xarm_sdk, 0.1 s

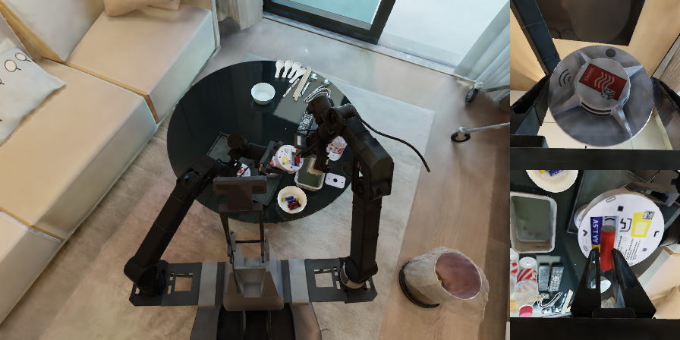R 337 -167 321, 8 36 -93, 7 93 36, 12. L 340 -133 276, -39 -90 19, 91 -41 -10, 95. Camera -144 -14 1129, 47 -1 -88, -2 -100 0
right.set_servo_cartesian([337.3, -167.2, 320.7, 158.6, 2.9, 174.7])
right.set_gripper_position(106)
left.set_servo_cartesian([340.4, -133.0, 275.7, -27.5, 77.9, -141.3])
left.set_gripper_position(807)

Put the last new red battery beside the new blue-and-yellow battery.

right.set_servo_cartesian([336.1, -160.6, 312.6, 159.5, 2.5, 174.7])
right.set_gripper_position(0)
left.set_servo_cartesian([340.4, -133.1, 275.6, -27.6, 77.9, -141.4])
left.set_gripper_position(455)
